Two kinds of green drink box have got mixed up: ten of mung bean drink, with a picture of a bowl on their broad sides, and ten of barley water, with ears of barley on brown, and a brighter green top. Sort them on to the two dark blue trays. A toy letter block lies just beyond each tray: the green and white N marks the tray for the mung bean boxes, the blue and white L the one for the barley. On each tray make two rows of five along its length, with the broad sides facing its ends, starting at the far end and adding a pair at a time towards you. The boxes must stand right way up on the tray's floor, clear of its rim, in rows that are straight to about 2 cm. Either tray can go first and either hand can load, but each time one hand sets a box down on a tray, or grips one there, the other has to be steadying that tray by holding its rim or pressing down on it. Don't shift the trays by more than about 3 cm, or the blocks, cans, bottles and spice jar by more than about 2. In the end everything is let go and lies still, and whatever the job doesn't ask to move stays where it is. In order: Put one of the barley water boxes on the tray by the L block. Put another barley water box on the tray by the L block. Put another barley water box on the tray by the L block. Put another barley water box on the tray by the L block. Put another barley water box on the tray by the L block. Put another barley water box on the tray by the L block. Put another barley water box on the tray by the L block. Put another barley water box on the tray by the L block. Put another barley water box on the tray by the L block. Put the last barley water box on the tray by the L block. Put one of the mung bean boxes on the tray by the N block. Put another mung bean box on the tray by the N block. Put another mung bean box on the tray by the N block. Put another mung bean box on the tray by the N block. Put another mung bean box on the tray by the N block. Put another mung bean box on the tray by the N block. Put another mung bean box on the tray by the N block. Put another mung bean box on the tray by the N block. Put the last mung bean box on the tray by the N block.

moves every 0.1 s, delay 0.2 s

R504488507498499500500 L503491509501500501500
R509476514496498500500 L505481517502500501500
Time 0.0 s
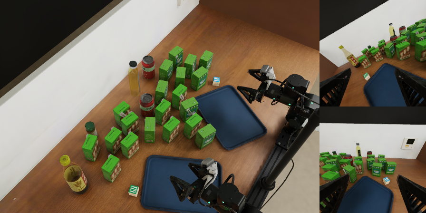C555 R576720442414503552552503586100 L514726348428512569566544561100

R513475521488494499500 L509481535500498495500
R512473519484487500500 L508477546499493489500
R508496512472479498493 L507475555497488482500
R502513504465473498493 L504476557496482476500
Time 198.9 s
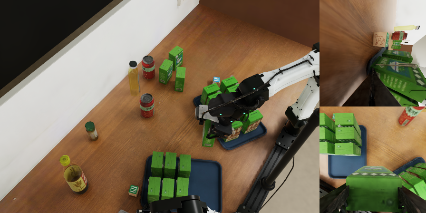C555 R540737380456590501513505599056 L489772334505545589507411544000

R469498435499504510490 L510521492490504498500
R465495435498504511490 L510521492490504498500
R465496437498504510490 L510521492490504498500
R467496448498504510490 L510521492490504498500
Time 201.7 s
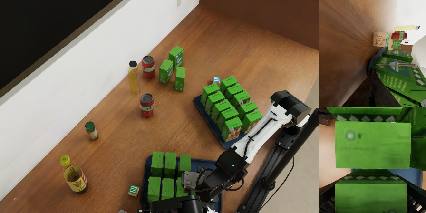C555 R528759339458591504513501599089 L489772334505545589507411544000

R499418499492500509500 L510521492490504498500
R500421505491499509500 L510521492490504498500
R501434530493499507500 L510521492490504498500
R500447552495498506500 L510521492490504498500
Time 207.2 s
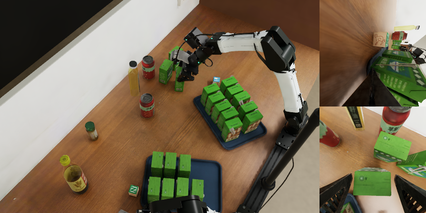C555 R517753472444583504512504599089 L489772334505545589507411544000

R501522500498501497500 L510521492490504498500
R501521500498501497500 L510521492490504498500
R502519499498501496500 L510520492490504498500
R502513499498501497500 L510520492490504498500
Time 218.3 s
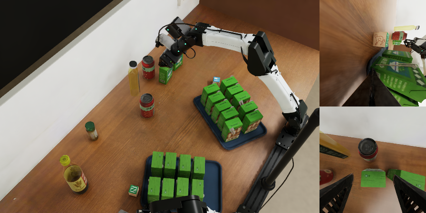C555 R500744485447581523546505589083 L489772334505544589507411544000

R504547498496500493500 L510520492490504498500
R504541498497500494500 L510520492490504498500
R503538499497500494500 L510521492490504498500
R504538498496500493500 L510521492490504498500
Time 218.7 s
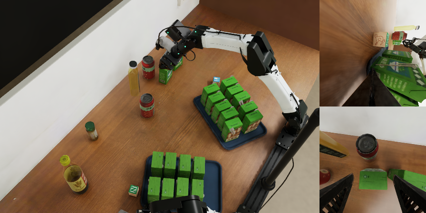C555 R499746486446581524546505589083 L489772334505544589507411544000

R504534498496500494500 L510521492490504498500
R504534498497500494500 L510521492490504498500
R504534498497500494500 L510521492490504498500
R504531498497500494500 L510521492490504498500
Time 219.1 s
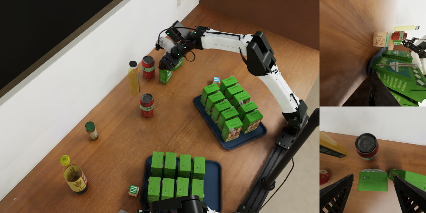C555 R500748486446581523546505589083 L489772334505544589507411544000

R503522498498500496500 L510522492490504498500
R501510499 L510522492490504498500
L510522492490504498500
R499497500 L510522492490504498500
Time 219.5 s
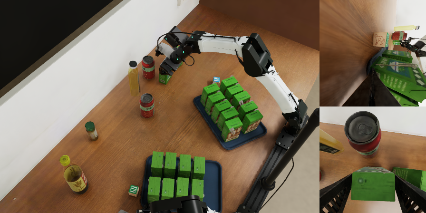C555 R501756485451584521546505588083 L489772334505544589507411544000

R499497500 L510522492490504498500
R499498500 L510521492490504498500
R499497500 L510521492490504498500
R499498500 L510521492490504498500
R499498500 L510521492490504498500
R499498500 L510521492490504498500
R499498500 L510521492490504498500
R499498500 L510521492490504498500
R499498500 L510521492490504498500
R499498500 L510521492490504498500
R499498500 L510521492490504498500
R499498500 L510521492490504498500
R499498500 L510521492490504498500
R499498500 L510520492490504498500
R499498500500500500460 L510520492490504498500
R499499500500500500460 L510520492490504498500
R498492501501500501471 L510520492490504498500
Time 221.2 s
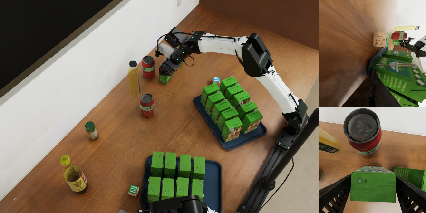C555 R501756485451584521546505589064 L489772334505544589507411544000

R496485502501500503479 L510520492490504498500
R495451500504500507479 L510520492490504498500
R494416499506500511479 L510520492490504498500
R501408484506500511490 L510520492490504498500
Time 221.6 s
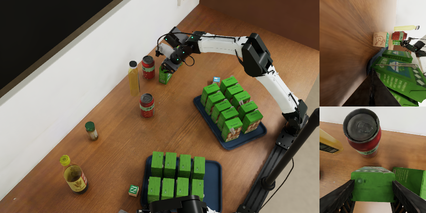C555 R501756485451585521546505588055 L489772334505544589507411544000

R505401473507500513490 L510520492490504498500
R515411453507498513490 L510519492490504498500
R523434436504497510490 L510519492490504498500
R530462429502497506490 L510519492490504498500
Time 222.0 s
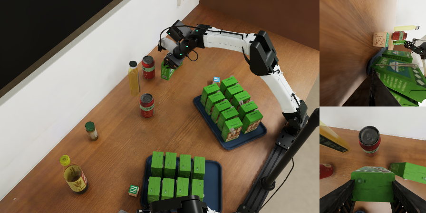C555 R504738478447582522545505589055 L489772334505544589507411544000

R533478430500497503490 L510519492490504498500
R535483433500498503490 L510519492490504498500
R535481435501498505490 L510519492490504498500
R535478436502498506490 L510519492490504498500
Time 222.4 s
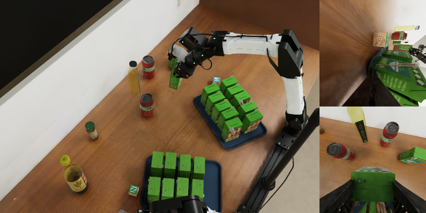C555 R516735453447583517538505592055 L489772334505544589507411544000

R535479435501498506490 L510519492490504498500
R534483436501498506490 L510519492490504498500
R534487437500499505490 L510519492490504498500
R534489437500499504490 L510519492490504498500
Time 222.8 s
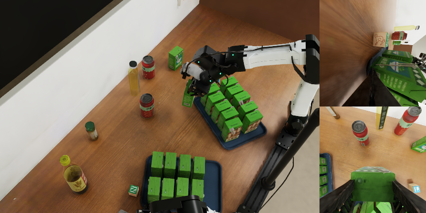C555 R528733429445583513530506595055 L489772334505544589507411544000

R534489437500500504490 L510519492490504498500
R533489437500500504490 L510519492490504498500
R530488438499501504490 L510519492490504498500
R523487438499502504490 L510519492490504498500
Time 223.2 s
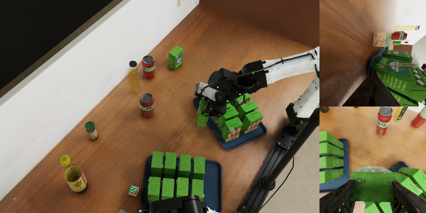C555 R539733403445583507521506598055 L489772334505544589507411544000

R516487437499503504490 L510520492490504498500
R507488435499504505490 L510520492490504498500
R496487433499505506490 L510520492490504498500
R485493432498505507490 L510520492490504498500
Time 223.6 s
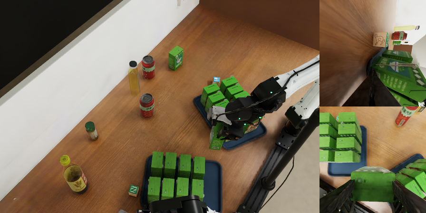C555 R549734379447585503513505599055 L489772334505544589507410544000

R481499433498505508490 L510520492490504498500
R477509437498505507490 L510521492490504498500
R474513438498504507490 L510521492490504498500
R475513450498505507490 L510521492490504498500
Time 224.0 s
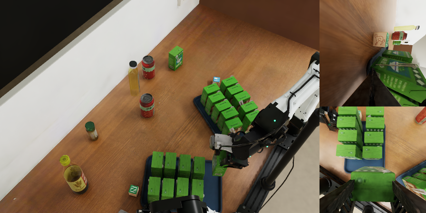C555 R546738354447585501510504599055 L489772334505544589507410544000

R477510460498505507490 L510521492490504498500
R481504475498505507490 L510521492490504498500
R481500482498504508490 L510521492490504498500
R485502494499504506490 L510522492490504498500
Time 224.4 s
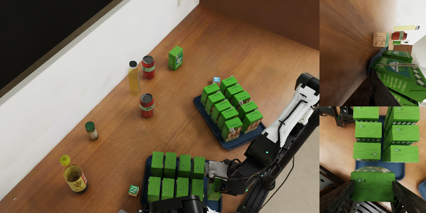C555 R542748339447585501510505599055 L489772334505544589507410544000

R488506501500504505490 L510522492490504498500
R490504502501503504490 L510522492490504498500
R491504504502503504490 L510522492490504498500
R495512506503502501490 L510522492490504498500
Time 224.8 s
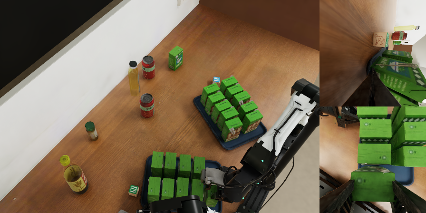C555 R539751336446584500510506599056 L489772334505544589507410544000

R498517506503501500490 L510521492490504498500
R499514507503501500490 L510521492490504498500
R500509507503501500490 L510521492490504498500
R499504506 L510521492490504498500
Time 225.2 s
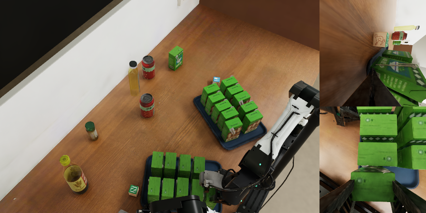C555 R539756336447584501510505599056 L489772334505544589507410544000

R499504506 L510521492490504498500
R499503507 L510521492490504498500
R498504507 L510521492490504498500
R499503506 L510521492490504498500
R500503505 L510521492490504498500
R500503505 L510521492490504498500
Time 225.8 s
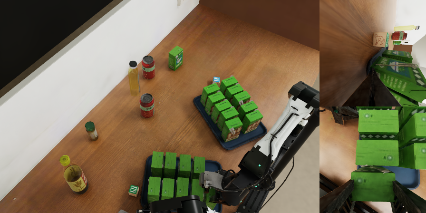C555 R539756336446584501510505599056 L489772334505544589507410544000

R498500502501501501535 L510521492490504498500
R496496498501501502535 L510521492490504498500
R497476495499501503524 L510521492490504498500
R497456492497501503500 L510521492490504498500
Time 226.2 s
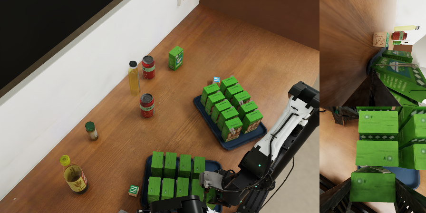C555 R538755336445584502511505599089 L489772334505544589507410544000

R497443491495501504500 L510521492490504498500
R496434489493501506500 L510521492490504498500
R500441499493501505500 L510521492490504498500
R501448507492501504500 L510522492490504498500
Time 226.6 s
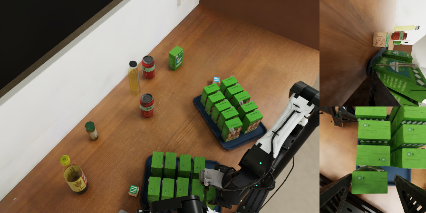C555 R539748338447585506511500599089 L489772334505544589507410544000

R496458530493502504500 L510521492490504498500
R491465548494503504500 L510521492490504498500
R488476569497505502500 L510521492490504498500
R488485574498504501500 L510521492490504498500
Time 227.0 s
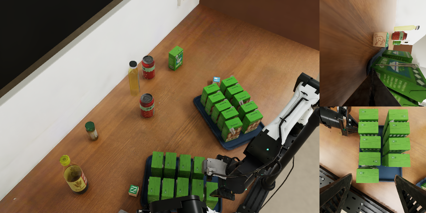C555 R537737346444583504514505599089 L489772334505544589507410544000

R489491574499503500500 L510521492490504498500
R489493573499502500500 L510521492490504498500
R489493571499502501500 L510521492490504498500
R489494570499502501500 L510521492490504498500
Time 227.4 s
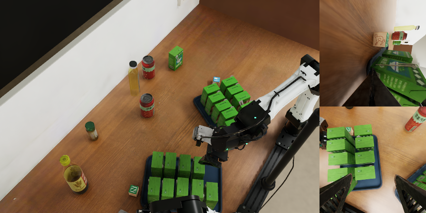C555 R531736374444582511525505597089 L489772334505544589507410544000

R489497569499503500500 L510521492490504498500
R489500569499503500500 L510521492490504498500
R486497569498503501500 L510521492490504498500
R483495568498503501500 L510521492490504498500
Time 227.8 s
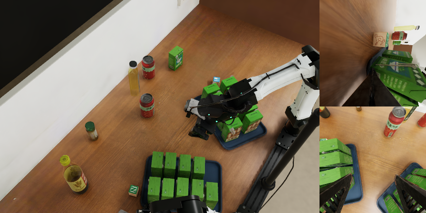C555 R525737402445581518536503593089 L489772334505544589507410544000

R484495565498503501500 L510521492490504498500
R482494561498503502500 L510521492490504498500
R481490563498503504500 L510521492490504498500
R481487568498504505500 L510521492490504498500
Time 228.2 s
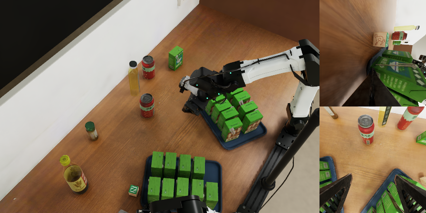C555 R522739429448582525546502589089 L489772334505544589507410544000

R482487571498504505500 L510521492490504498500
R483488572498504504500 L510521492490504498500
R482488572499503504500 L510520492490504498500
R483488572499502504500 L510520492490504498500
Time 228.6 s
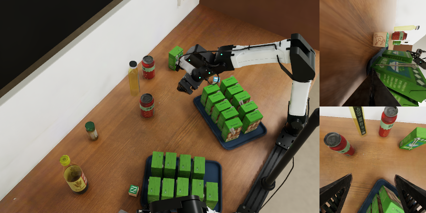C555 R519738456450581531556503583089 L489772334505544589507410544000

R484489572498502504500 L510520492490504498500
R485489572498502504500 L510520492490504498500
R485490572499501504500 L510520492490504498500
R485491571499501505500 L510520492490504498500
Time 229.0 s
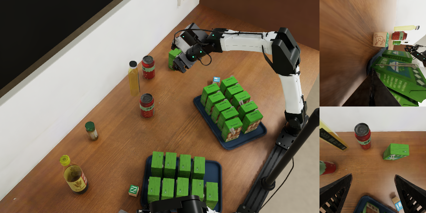C555 R516737484453580536563502577089 L489772334505544589507410544000

R486494559499500504500 L510520492490504498500
R488497547500499504500 L510520492490504498500
R490506523499497503500 L510520492490504498500
R491514506498496503500 L510520492490504498500
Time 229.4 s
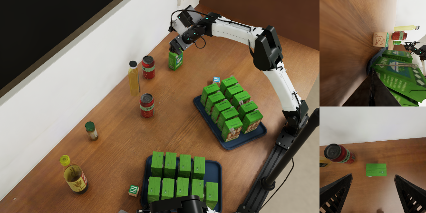C555 R514738508455580540568502573089 L489772334505544589507410544000

R492509497498496503500 L510519492490504498500
R494506494497497502500 L510519492490504498500
R496505492496497501500 L510519492490504498500
R495503493497497501500 L510519492490504498500
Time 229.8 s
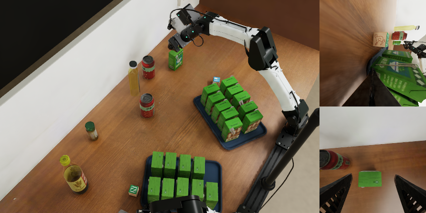C555 R513741511454579540567502574089 L489772334505544589507410544000

R496503493497497501500 L510519492490504498500
R496502493497497501500 L510519492490504498500
R496502494497498501500 L510519492490504498500
R497502495497498501500 L510519492490504498500
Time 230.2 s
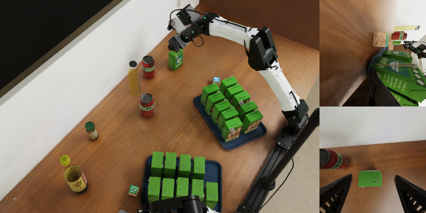C555 R512741511453579539567503574089 L489772334505544589507410544000

R498502497 L510519492490504498500
R498501499 L510519492490504498500
L510519492490504498500
L510519492490504498500
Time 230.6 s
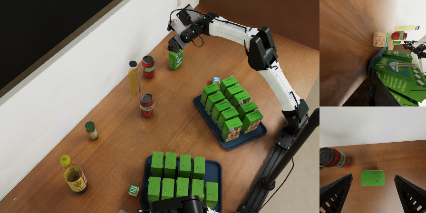C555 R512741509451579537565505576089 L489772334505544589507410544000

L510519492490504498500
R499497501 L510519492490504498500
R499496501 L510519492490504498500
R499496501 L510520492490504498500
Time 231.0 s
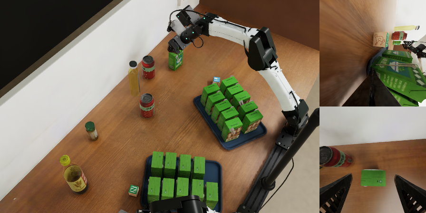C555 R512743509452580536565505576089 L489772334505544589507410544000

R499496501 L510520492490504498500
R499496501 L510520492490504498500
R499496501 L510520492490504498500
R500497501 L510520492490504498500
L510520492490504498500
L510521492490504498500
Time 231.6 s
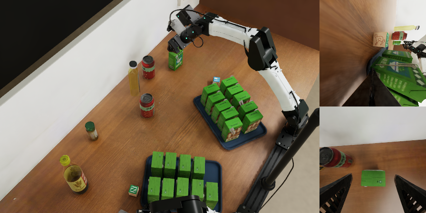C555 R512742509451580536565505576089 L489772334505544589507410544000

L510521492490504498500
R500504500501500501500 L510521492490504498500
R501509499502500501500 L510521492490504498500
R502532498 L510521492490504498500
R507552495498500497500 L510521492490504498500
R507545494498500497500 L510522492490504498500
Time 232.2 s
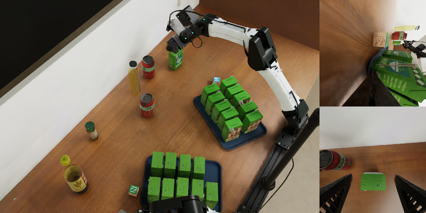C555 R510746511450578538565505576089 L489772334505544589507410544000

R506535495498500498500 L510522492490504498500
R506525496498500498500 L510522492490504498500
R506521495498500497500 L510521492490504498500
R505518495498500497500 L510521492490504498500
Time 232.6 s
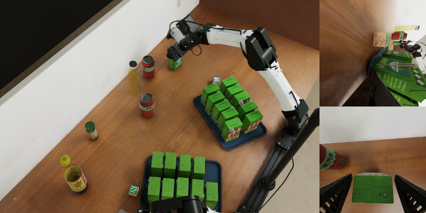C555 R511754510449577538565505576089 L489772334505544589507410544000

R505516496498500497500 L510521492490504498500
R506517496498500497500 L510521492490504498500
R506516496498500497500 L510521492490504498500
R505514496498500498500 L510521492490504498500
R503509498 L510521492490504498500
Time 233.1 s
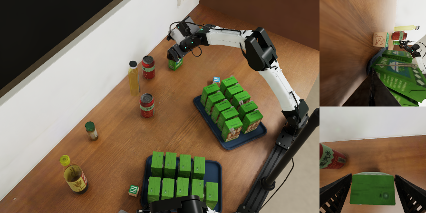C555 R512756510450578537565505576089 L489772334505544589507410544000

R501503500 L510521492490504498500
L510521492490504498500
L510521492490504498500
L510521492490504498500
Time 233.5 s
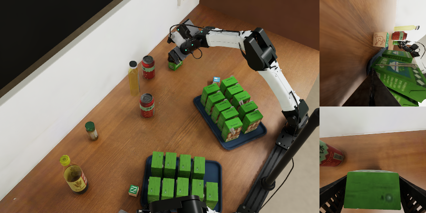C555 R512759509451579536565505576089 L489772334505544589507410544000

R500500500500500500460 L510521492490504498500
R500500500500500500460 L510521492490504498500
R498493501501500501465 L510521492490504498500
R497485503503500502477 L510521492490504498500
R496451502506501506479 L510520492490504498500
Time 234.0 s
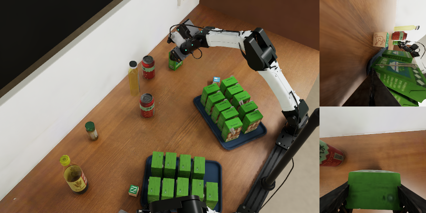C555 R512759509451579536565505576056 L489772334505544589507410544000

R495416502509501510479 L510520492490504498500
R500409486508501509479 L510520492490504498500
R504403472509500509490 L510520492490504498500
R503406452510498510490 L510520492490504498500
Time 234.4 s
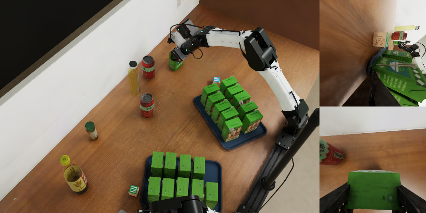C555 R514757507453581535565505576055 L489772334505544589507410544000

R504421436508496509490 L510520492490504498500
R505439429506495509490 L510520492490504498500
R508452428504495508490 L510520492490504498500
R512458431504495507490 L510520492490504498500
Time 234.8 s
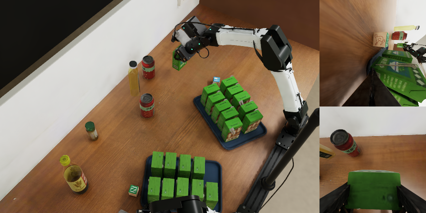C555 R516741488448578535560504580055 L489772334505544589507410544000

R513458432504494508490 L510520492490504498500
R513457433505494509490 L510519492490504498500
R514457433504494509490 L510519492490504498500
R516460433504493509490 L510519492490504498500
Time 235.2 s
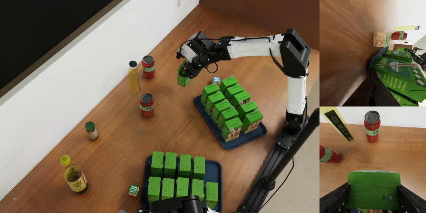C555 R522740461446579528552504586055 L489772334505544589507410544000

R518464434503493508490 L510519492490504498500
R520467434503493508490 L510519492490504498500
R521469435502494508490 L510519492490504498500
R523472435501494507490 L510519492490504498500
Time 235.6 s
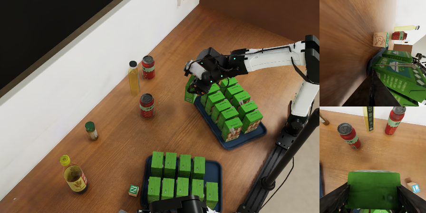C555 R528737436442579521540504592055 L489772334505544589507410544000

R524474436501495507490 L510519492490504498500
R523476437501496507490 L510519492490504498500
R523478438500497507490 L510519492490504498500
R521480439500498507490 L510519492490504498500
